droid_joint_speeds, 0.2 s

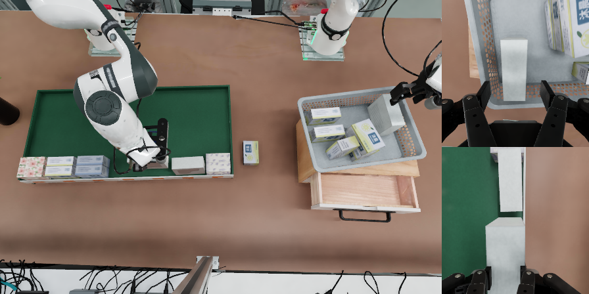R joints 23 35 7 -73 -6 107 -62, 646 -202 252, 0 -1 -100, 100 4 -1, 34. L joints 7 -11 2 -121 1 108 1, 487 589 363, -2 0 -100, 10 -100 0, 68. Camera 880 48 1071, -32 -1 -95, -2 100 0

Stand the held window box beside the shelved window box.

[0.00, -0.02, 0.00, -0.02, 0.00, 0.01, 0.00, 0.99, -0.01, -0.01, 0.01, -0.02, 0.00, 0.01, 0.00, 0.23]
